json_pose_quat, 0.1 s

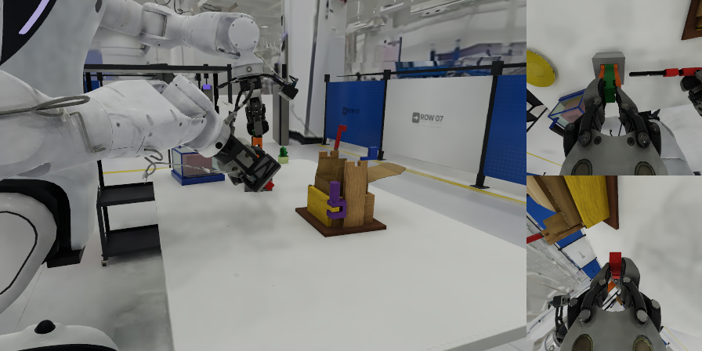R 409 -71 78, 73 24 -64, -67 11 -73, 18. L 470 136 156, 15 -10 -98, -23 -97 6, 15. Camera 161 -746 267, 33 91 -24, 94 -34 0
{"right": {"position": [0.409, -0.071, 0.078], "rotation": [0.380, -0.640, 0.639, -0.193], "gripper": 0.018}, "left": {"position": [0.470, 0.136, 0.156], "rotation": [0.039, 0.990, -0.111, 0.081], "gripper": 0.015}}

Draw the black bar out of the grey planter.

{"right": {"position": [0.416, -0.079, 0.076], "rotation": [0.316, -0.642, 0.692, -0.096], "gripper": 0.000}, "left": {"gripper": 0.000}}
